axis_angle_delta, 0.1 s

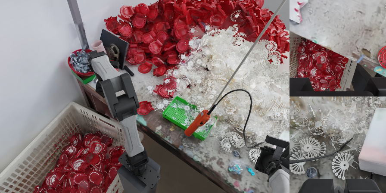R 321 -198 498, 66 22 -72, 30 -95 -1, 0. L 146 527 557, 22 9 -97, 43 -90 1, 33. Camera -202 7 1302, 49 39 -78, 62 -78 0

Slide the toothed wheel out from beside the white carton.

right position: 1.7 0.5 -0.5; rotation: -0.08 -0.79 0.61 0.6
left position: 0.0 0.0 0.0; rotation: 0.79 -0.61 -0.08 0.1; gripper: 3.4
